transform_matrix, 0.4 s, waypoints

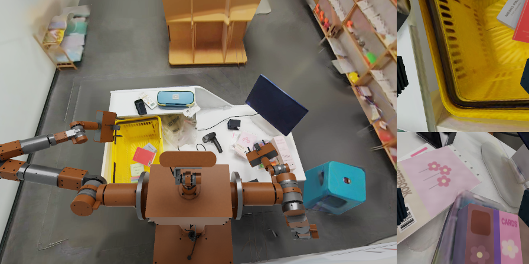R 377 -389 151, 77 0 -64, 31 -87 38, 88. L 431 402 290, 43 -36 -83, -86 12 -50, 88. Camera -176 -23 1370, 47 -1 -88, -1 -100 1
right matrix: 0.556 0.314 0.770 0.377 0.495 -0.869 -0.003 -0.389 0.668 0.383 -0.638 0.151; gripper: 0.088
left matrix: -0.280 -0.860 0.426 0.431 -0.925 0.123 -0.360 0.402 0.257 -0.495 -0.830 0.290; gripper: 0.088

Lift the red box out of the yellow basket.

right matrix: 0.556 0.315 0.770 0.377 0.496 -0.868 -0.003 -0.389 0.667 0.383 -0.639 0.151
left matrix: -0.326 -0.932 0.160 0.384 -0.871 0.231 -0.433 0.311 0.367 -0.281 -0.887 0.268
